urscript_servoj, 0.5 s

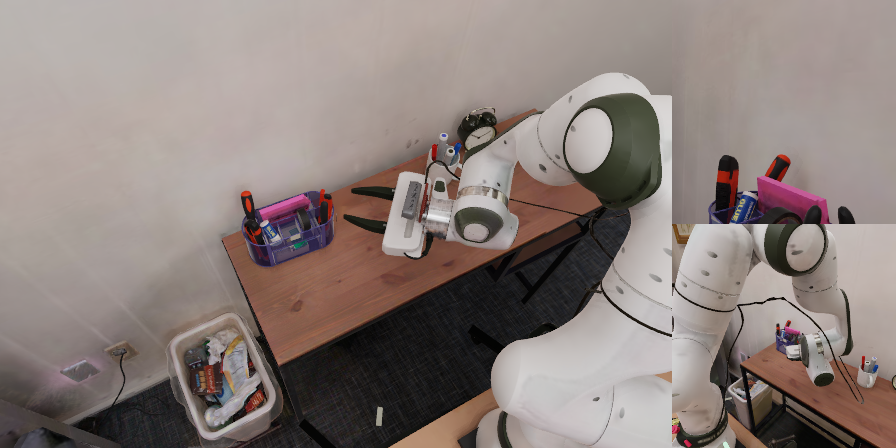R joints -47 26 27 -141 109 110 -128, 547 42 168, 68 73 -6, 73 -68 1, 66. Camera 41 357 1031, 47 -25 -85, -47 -88 0
servoj([-0.8147, 0.4608, 0.4642, -2.4522, 1.8986, 1.9250, -2.2292])
rq_move(64)

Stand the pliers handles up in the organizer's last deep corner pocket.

servoj([-0.8959, 0.2441, 0.4567, -2.5706, 1.8386, 1.8472, -2.1085])
rq_move(1)
